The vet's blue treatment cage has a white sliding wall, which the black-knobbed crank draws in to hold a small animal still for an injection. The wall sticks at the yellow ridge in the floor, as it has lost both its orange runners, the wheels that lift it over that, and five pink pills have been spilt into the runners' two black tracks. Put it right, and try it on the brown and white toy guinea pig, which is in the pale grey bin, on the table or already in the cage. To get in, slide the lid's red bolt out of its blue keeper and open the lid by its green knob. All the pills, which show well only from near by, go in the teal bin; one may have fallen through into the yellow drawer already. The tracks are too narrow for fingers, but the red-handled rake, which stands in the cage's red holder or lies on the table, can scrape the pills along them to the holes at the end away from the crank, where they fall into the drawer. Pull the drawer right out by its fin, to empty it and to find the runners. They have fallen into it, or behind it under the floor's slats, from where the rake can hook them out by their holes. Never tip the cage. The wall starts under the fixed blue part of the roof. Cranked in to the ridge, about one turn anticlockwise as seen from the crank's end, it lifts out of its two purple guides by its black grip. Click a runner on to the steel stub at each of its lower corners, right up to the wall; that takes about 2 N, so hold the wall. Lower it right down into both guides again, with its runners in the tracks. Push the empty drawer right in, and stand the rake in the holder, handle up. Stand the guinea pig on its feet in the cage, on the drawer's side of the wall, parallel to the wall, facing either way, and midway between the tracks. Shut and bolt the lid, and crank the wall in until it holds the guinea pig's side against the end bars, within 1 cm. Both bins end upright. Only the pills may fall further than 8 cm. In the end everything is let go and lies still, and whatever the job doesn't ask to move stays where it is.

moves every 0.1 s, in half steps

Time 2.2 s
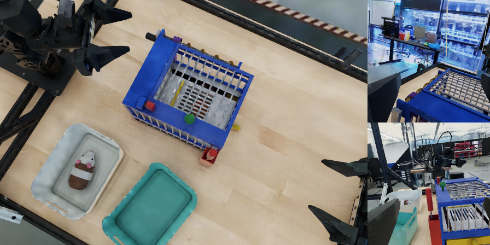C577 R559625249410493543542510590080 L476627322600495502501483401080

R479496512494500483500 L507502474509512522493
R459492525487500464500 L513506449517524545493
R440490536483500455489 L515508421525536566473
R432498542483500451489 L516516410529540577477
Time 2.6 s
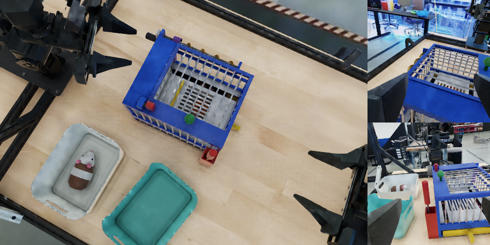C577 R551624254412518543545508589073 L478628312595529486488494401059

R422500549483500451483 L517516403529542579465
R414502553482498449489 L517522403531540578476
R403502561480498450482 L514522413530536570485
R395506567479498448488 L510524424525532561500
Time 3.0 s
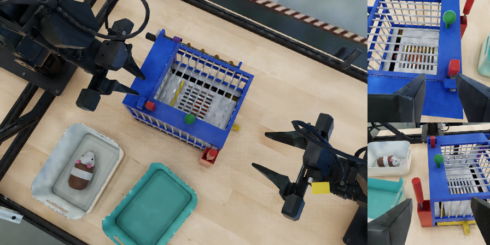C577 R533626265425555537546503589052 L481633294561576477462501407030

R393510568481496451485 L504516458515518535500
R397514568482496453491 L502506486503506512500
R412528552485496460495
R424538537487494464500
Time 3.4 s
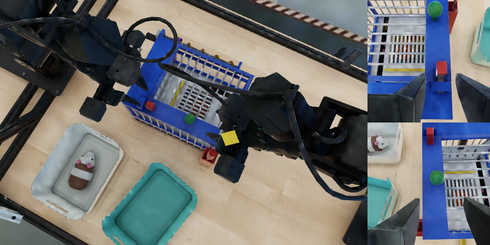C577 R513630277444579527544500590040 L481634290552582477458501409029

R460526517494496478500
R487510506498498492500
hold
hold
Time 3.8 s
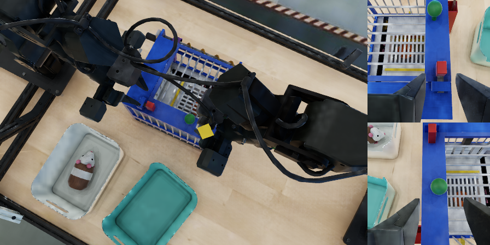C577 R510632278449583525542499591040 L481634290551583477457501410029

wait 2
L510520493500500500494
L518538487500500500494
L523546484500498500494
L523542487
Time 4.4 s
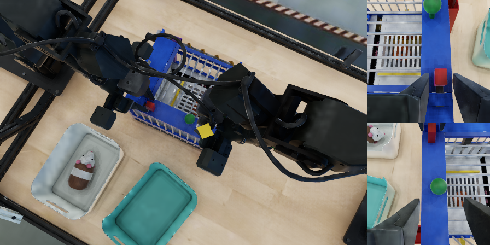C577 R510632278449583525542499591040 L485641287551583476457500410023

L514524493500500500485
L504508498500500500486
L500500500500500500493
hold
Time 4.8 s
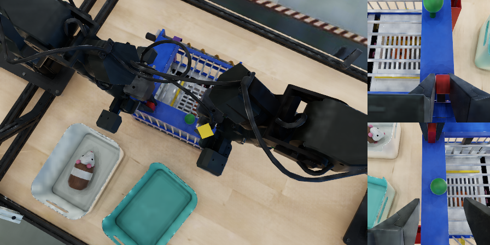C577 R510632278449583525542499591040 L486643287551583477458500409012

L509500496
L518500491
L523498489500500500505
L523500489
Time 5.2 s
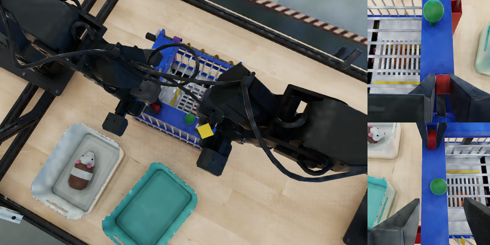C577 R510632278449583525542499591040 L489643286551583477458501409012

L514498493500500500514
L505498497500500500513
L500500500500500500509
hold
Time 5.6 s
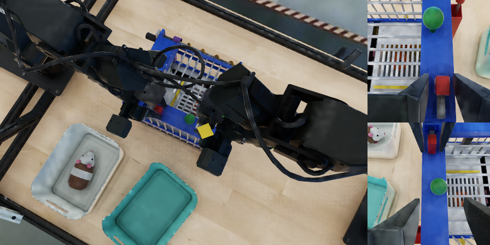C577 R510632278449583525542499591040 L490643285551583477458501409024

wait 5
R486518507501502502493 L486472511
R470536512499502503493 L472446520
R466542517499502503493 L469440564500500500508
R469540515 L469452602500502500508
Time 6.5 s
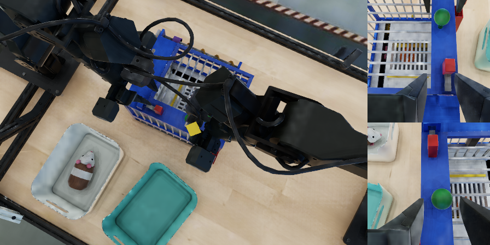C577 R505639280449582525543499590032 L486634294551583477458500409029

R482522509500500500483 L473478604501500502508
R495506503500500500484 L475498586504500503500
R501496502501500502491 L486506545
R500498500500500500494 L494502514
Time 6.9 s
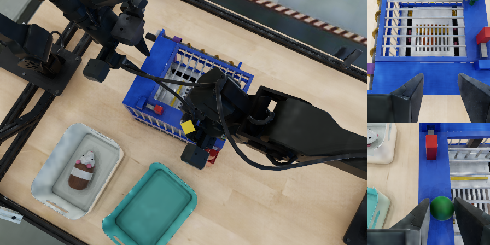C577 R504641282449582525543499590022 L482633308549584478457501410034

R503470505486500513494
R504442509475500526494
R512420521465500537504
R516416528459502540500
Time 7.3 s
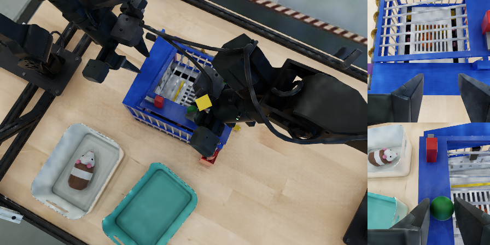C577 R505631284434575510542525587022 L482633307549584477457501410034

R522414541457504541500
R524420549457506541500
R528428558457508541500
R532436562457510539500
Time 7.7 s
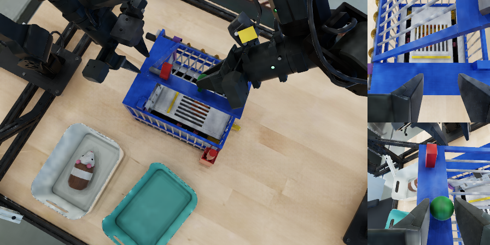C577 R509616294416554495535561571022 L481633307549584477457501410034

R533448568456510537500
R536456574455512535500
R538466577455514535500
R539476581454514533500
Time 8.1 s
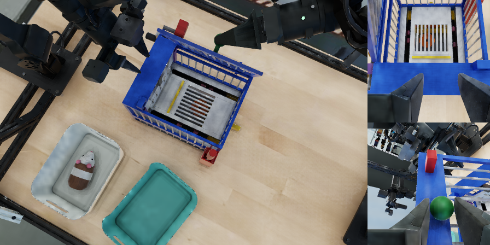C577 R516607309405528491522587544022 L481633307549584477457501410034

R540488583455514531500
R540500583454516529500
R532504567462514523500
R525510552470512517500
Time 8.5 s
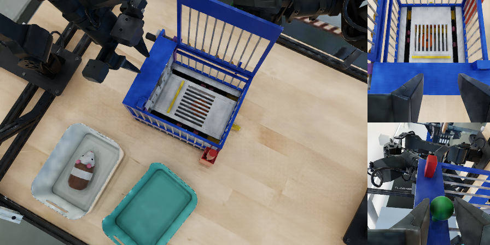C577 R523607324400508496507599514022 L481633307550584477457501410034

R518508542477510513500
R517514539477510511500
R511508523487506506514
R504502509496502502514
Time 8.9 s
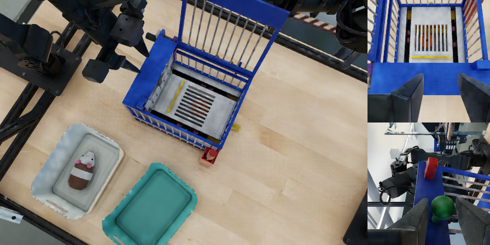C577 R526609330400502501502600502029 L481632307550584477457501410034

R501498502500500500510
hold
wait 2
R531500500
R563498501502502499500
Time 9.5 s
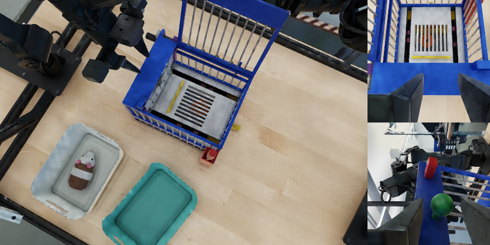C577 R529609330400502501502600502035 L481632307550584477457501410034

R575456495521502498500
R574412487543502497500
R561400451561500493500
R548410421566500490500
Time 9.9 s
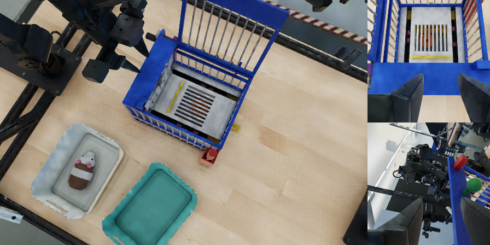C577 R543593325400505503505594533035 L481633307550584477457501410034

R517460389568494485500
R497498375569490482500
R476544376565482478500
R465568386558480474500
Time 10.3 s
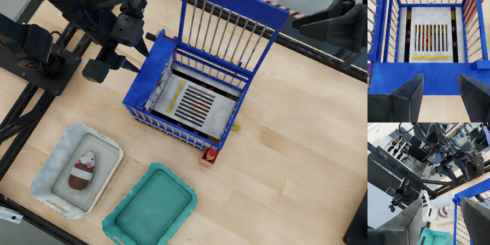C577 R541594300402518498511568572035 L481633307550584477457501410034

R457586398553474472500
R455594406550470471500
R452598414550464469495
R448602421551460468495
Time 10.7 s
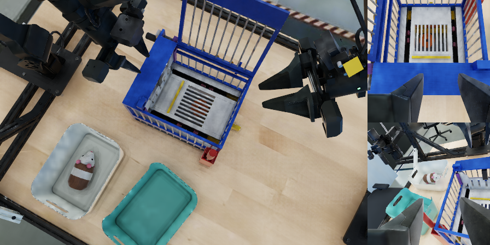C577 R532613281410541486502536593032 L481633307550584477457501410034

R447604423553454468500
R448606425552448466500
R457590439548452470500
R467572450543458475500
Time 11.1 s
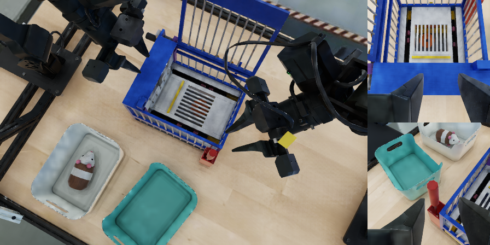C577 R523632267429566476472505596030 L481633307550584477457501410034

R484540477524478486500
R497514493509494496500
hold
hold
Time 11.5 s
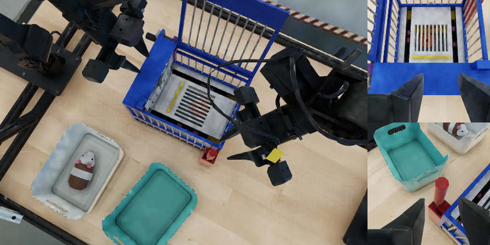C577 R522636265433570476467500594030 L481633307550584477457501410034

hold
hold
R485514496
R468528489502500499500
R463534487502500499494
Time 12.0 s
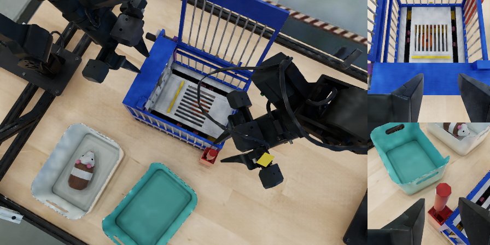C577 R518639263433571477466499594029 L481633307550584477457501410034

R465532488502500499494
R479518494500500500472
R493506499500500500474
R500498500500500500486
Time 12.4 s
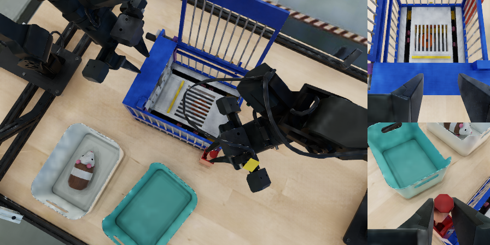C577 R515642262434571477467499594015 L481633307550584477457501410034

R500500500500500500486
R500472500498500501486
R503444501
R501422502
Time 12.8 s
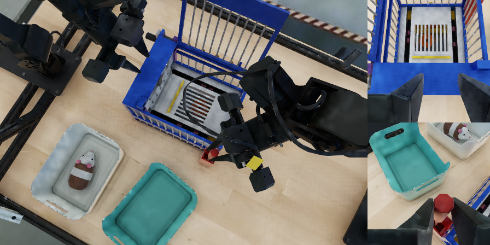C577 R515636262434571477467500594015 L481633307550584477457501410034

R502418499
R501416497
R503416496
R504412498500502504490
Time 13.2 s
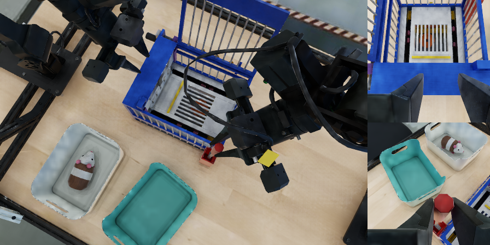C577 R515619262433571477467499594015 L481633307550584477457501410034

R504408498498504505490
R507390501498516514490
R511374504498524523490
R505402538499548525490
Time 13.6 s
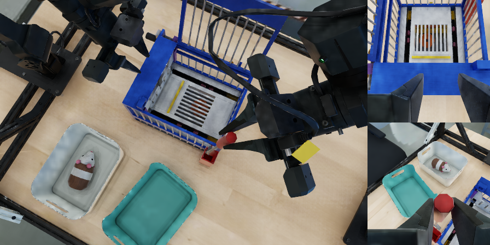C577 R516597264423562486480497598015 L481632307550584477457501410034

R499436567499568521490
R491514587496574511490
R489566588496568502490
R494602583493564499490
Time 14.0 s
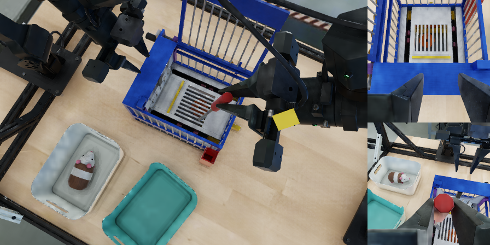C577 R514601280423558525528497596015 L481632307550584477457501410034

R503606579494566501490
R511600577488572512490
R515590577485580523490
R512564585485580538490
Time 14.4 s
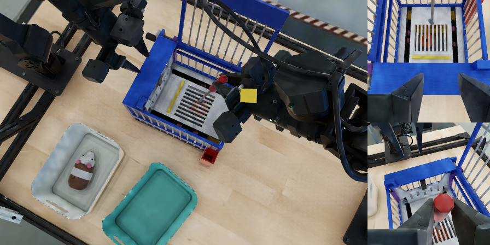C577 R517621296439555557572509568015 L481633307550584477457501410034

R503540589487578546490
R502536577493558537490
R505544560498542523490
R503528530502520508490
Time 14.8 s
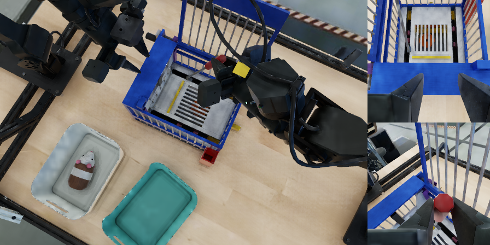C577 R518629310454545576588528537015 L481633307550584477457501410034

R503510510501506502490
hold
hold
hold
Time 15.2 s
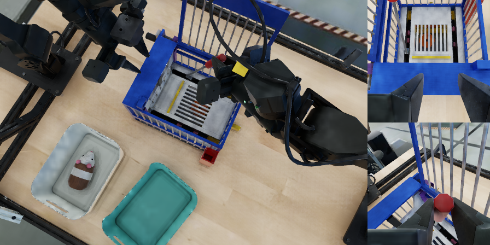C577 R518629310454545577589528536015 L481633307550584477457501410034

hold
R497516499
R496534495502498499490
R504528498
R509512500498498496490
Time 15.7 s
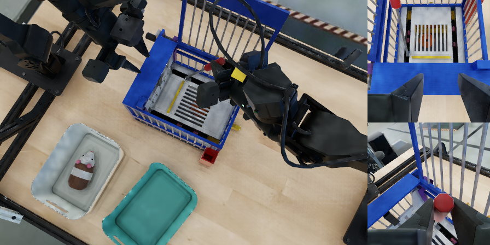C577 R518633310454543577588528537015 L481633307550584477457501410034

R512506501497500495490
R511504504497500495490
R511504504497500495490
R511504504
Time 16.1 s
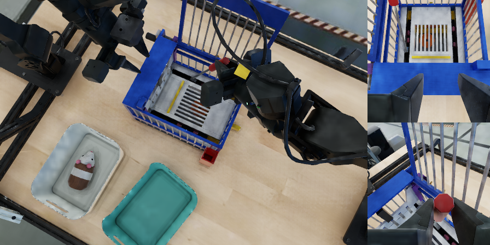C577 R520634310455547576589526537015 L481633307550584477457501410034

R505506497498500496490
R504510494
R511506490497500493490
R521500488495500489490
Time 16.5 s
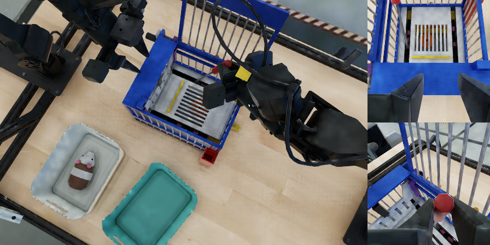C577 R522635309457550575590523536015 L481633307550584477457501410034

R524496486494500487490
R525496488496500487490
R525498488494500487490
R525498488494500487490
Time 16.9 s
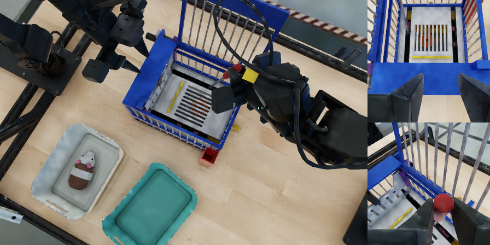C577 R527634306462557573592516535015 L481633307550584477457501410034

R523498489494500487490
R523500489494498487490
R521498492496500491490
R518500491497500493490
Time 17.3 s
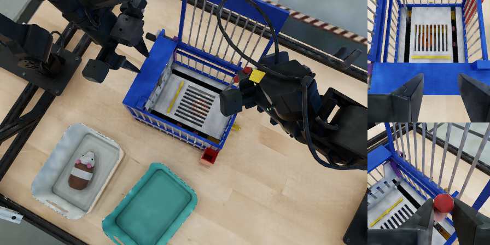C577 R532634304466562571593511535015 L481633307550584477457501410034

R509476496
R504452498
R473442482506500508490
R445448464511500517490
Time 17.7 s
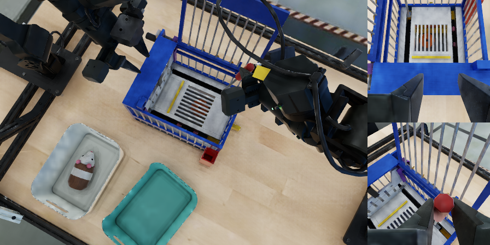C577 R529625302465560572593511536015 L481633307550584477457501410034

R422464449511500523490
R417478447510500524490
R411510441508498521490
R409530437507500519490
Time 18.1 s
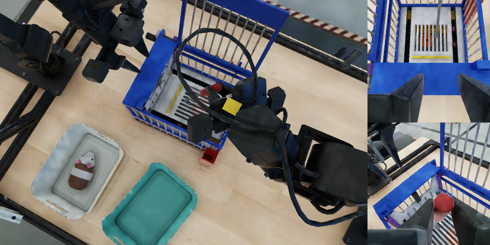C577 R512623291456548576590523538015 L481633307550584477457501410034

R425544450504500513490
R441542462503502510490
R472526484
R491510495
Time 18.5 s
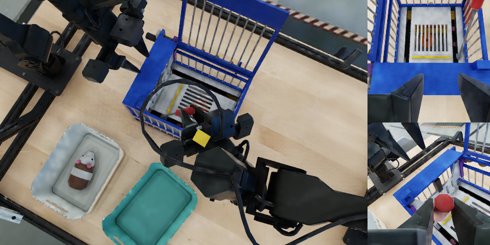C577 R502630284454544577589528537015 L481633307550584477457501410034

hold
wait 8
R499506498499498498490
R498514496
R498518496
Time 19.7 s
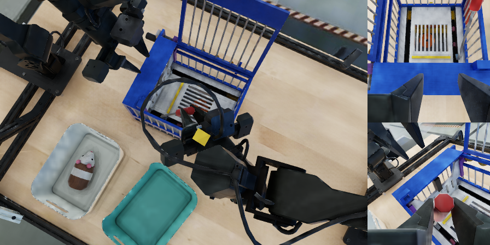C577 R502631284454544577589527538015 L481633307550584477457501410034

R499524498
R504516500497500499490
R509506500496500497490
R510504502
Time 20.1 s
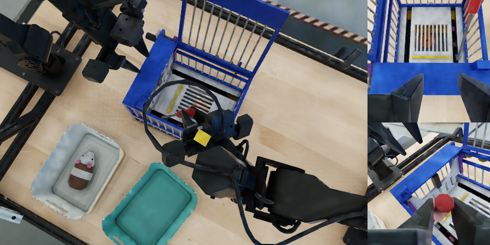C577 R503633284454545576588528537015 L481633307550584477457501410034

R512504503497500495490
R512506503
R510502502
R507506497498500496490
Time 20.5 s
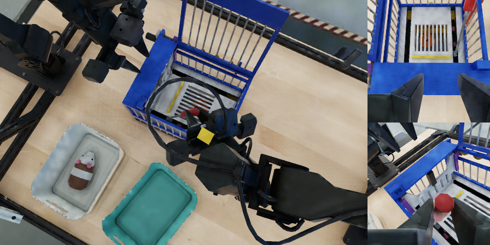C577 R505634284455548575589526537015 L481633307550584477457501410034

R505510493
R514506489497500493490
R524502486495500489490
R530496483494500487490
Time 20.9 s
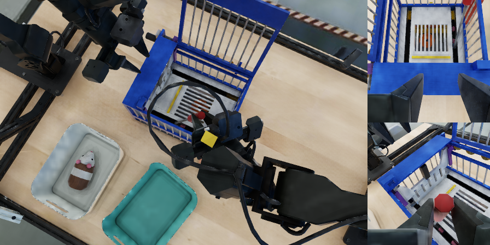C577 R509635282458552574591521536015 L481633307550584477457501410034

R530496483494500487490
R532498484494500487490
R532498484494500487490
R531498485494500487490
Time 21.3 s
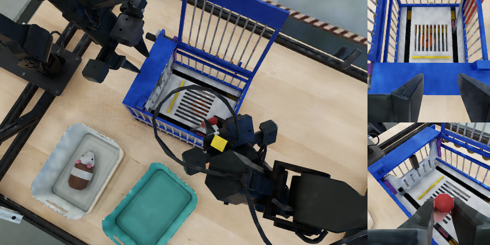C577 R515634279463559572592514536015 L481633307550584477457501410034

R528498484494500487490
R524498486495500489490
R522500490496500491490
R511472495
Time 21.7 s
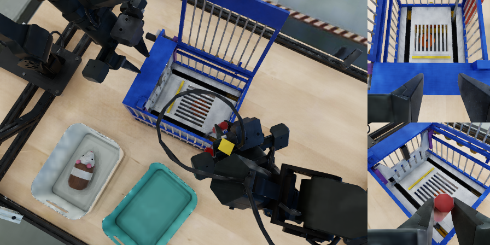C577 R519633277468563570593509535015 L481633307550584477457501410034

R504444498500498500490
R488406508514466493490
R477388513530438483490
R480378490530414479490
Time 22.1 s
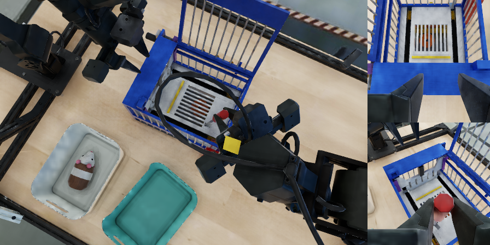C577 R517615278453559566580497560015 L481633307550584477457501410034

R491382464523408480490
R490414438508402485490
R487448426497400488490
R485500432485402487490
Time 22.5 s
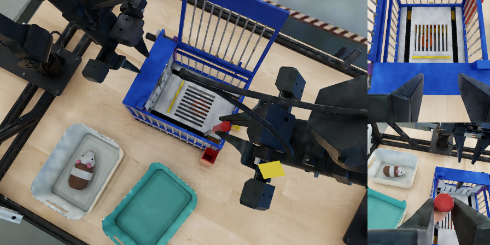C577 R514600267427563524524491597015 L481633307550584477457501410034

R485536443481402485490
R498562472488418484490
R510570497497434486490
R508544507503466492490
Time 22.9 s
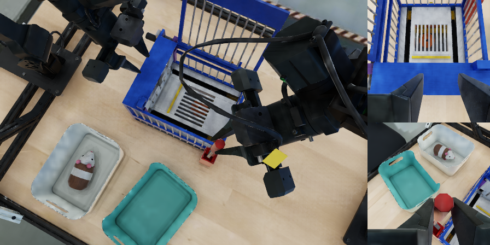C577 R514611263432571481472499596015 L481633307550584477457501410034

R504514503501490497490
R499496498
hold
hold
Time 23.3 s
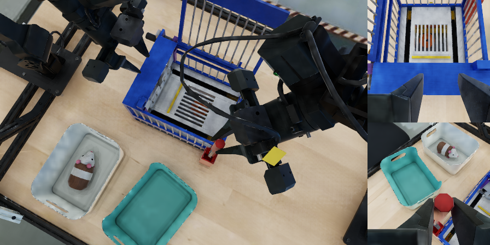C577 R514612263433571480471499596015 L481633307550584477457501410034

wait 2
R500520500 L492512529498500496500
R500538500 L487522555496500491500
R498554501 L478538588493500486500
R498560501 L473548604493500481500
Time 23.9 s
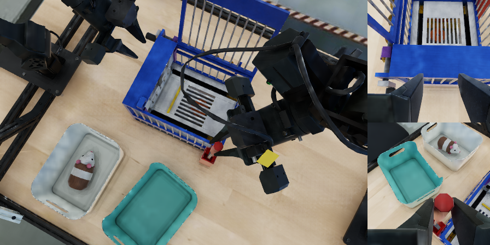C577 R514620263433571480471499596015 L478638320555579475459500409034

R498570501 L482568604491500478500
R499574503 L495580596490502476500
R498574501 L503574574490502478500
R498572501 L506562557492502479500
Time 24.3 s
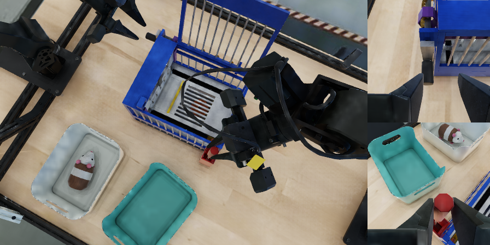C577 R514633263433571480471499596015 L477651336566569469458500409034

R498560501 L503534530495502489500
R498546501 L501512511
R500524500499500498514
R500508500499500498513
